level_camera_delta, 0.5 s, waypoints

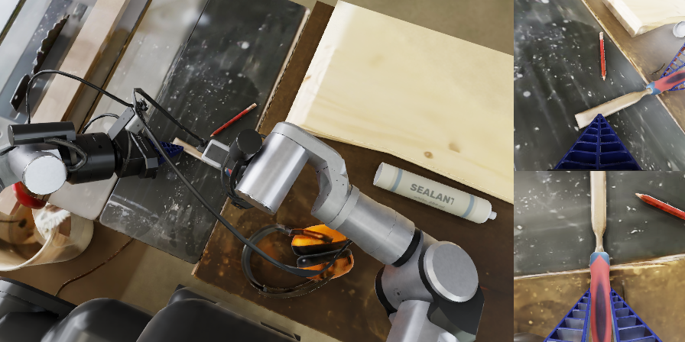R -16 872 155, -22 97 12, 47 0 88, 25. L -162 874 224, 77 57 28, 54 -34 -77, 0. Camera 891, 0 98 20, 100 0 0

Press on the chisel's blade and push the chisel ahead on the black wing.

R500500500500500500475 L501504501500500500500
